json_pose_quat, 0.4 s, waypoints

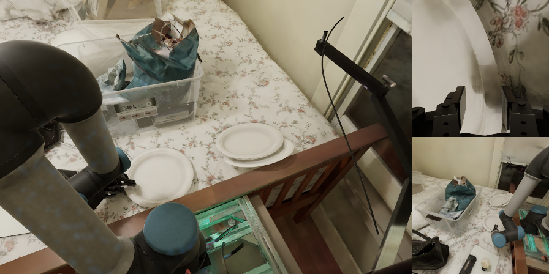R 284 101 34, 4 -69 -73, -5 72 -69, 31. Camera -200 -1 881, 55 -22 -80, -37 -93 0
{"arm": {"position": [0.284, 0.101, 0.034], "rotation": [0.011, -0.033, 0.928, -0.371], "gripper": 0.031}}

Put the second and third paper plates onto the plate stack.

{"arm": {"position": [0.282, 0.122, 0.041]}}
